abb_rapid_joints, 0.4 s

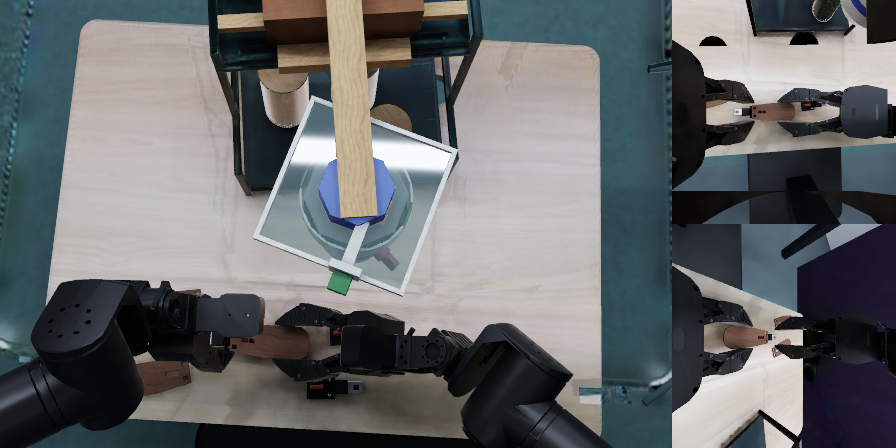R joints 0 -23 50 -94 7 11 39, 233 127 47, 0 82 -58, 100 0 1, 45. L joints -3 65 -45 -132 -14 51 -54, 234 208 75, 0 -21 -98, -100 0 0, 36. Camera 167 53 1206, 20 1 -98, 6 -100 0
T_ROB_R: MoveAbsJ [-0.4,-22.9,50.0,-94.2,7.4,10.7,39.5], vmax, fine, tool0;
T_ROB_R: g_MoveTo 44.8;
T_ROB_L: MoveAbsJ [-2.8,65.0,-44.9,-132.3,-13.6,51.2,-54.3], vmax, fine, tool0;
T_ROB_L: g_MoveTo 36.2;

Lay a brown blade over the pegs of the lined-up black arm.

T_ROB_R: MoveAbsJ [-1.5,-21.2,50.9,-92.2,8.1,11.0,39.5], vmax, fine, tool0;
T_ROB_R: g_MoveTo 30.8;
T_ROB_L: g_MoveTo 35.7;
